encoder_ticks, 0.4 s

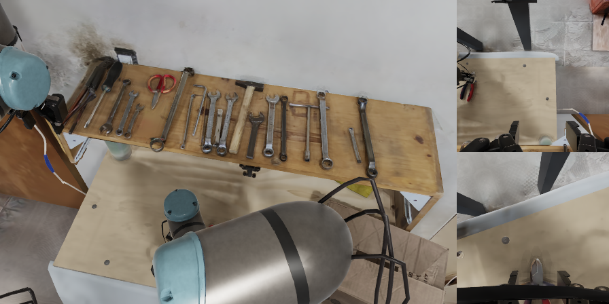R joints 122 -58 121 -153 -90 51, 354 75 58, 0 0 -100, 32 95 0, 49. L joints 82 -102 100 -88 -90 -8, 419 380 480, 1 0 -100, 0 100 0, 60. Camera -7 -104 1085, 58 12 -80, 21 -98 0
3439,1392,3422,311,1024,2630,49,2982,890,3184,1044,1023,1958,60

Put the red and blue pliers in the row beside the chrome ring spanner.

3440,1457,3417,250,1021,2629,49,2982,890,3184,1044,1023,1958,60
